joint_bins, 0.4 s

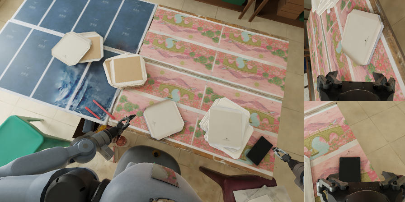R joints -131 19 83 104 108 -40 31, 343 -607 126, 38 -19 -91, -45 -89 0, 102. L joints 143 -22 -50 -140 46 17 2, 272 197 138, 70 -37 -61, -54 29 -79, 86. Camera 163 57 994, 27 8 -96, 31 -95 1

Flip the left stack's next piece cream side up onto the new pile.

128 128 128 128 128 128 128 255 126 129 133 129 128 131 126 255
